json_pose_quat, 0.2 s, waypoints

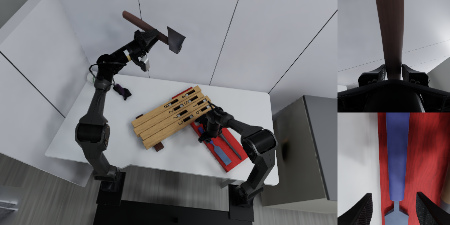R 251 -158 67, -12 -9 -99, 65 -76 -1, 48. L 471 145 520, 66 -74 14, -27 -6 96, 34. Camera -152 46 1089, 46 3 -89, 10 -99 2
{"right": {"position": [0.251, -0.158, 0.067], "rotation": [0.022, 0.935, 0.348, -0.070], "gripper": 0.048}, "left": {"position": [0.471, 0.145, 0.520], "rotation": [0.668, 0.636, 0.155, 0.353], "gripper": 0.034}}

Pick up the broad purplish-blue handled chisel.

{"right": {"position": [0.253, -0.158, 0.046], "rotation": [0.021, 0.936, 0.346, -0.062]}, "left": {"rotation": [0.667, 0.637, 0.156, 0.354], "gripper": 0.000}}
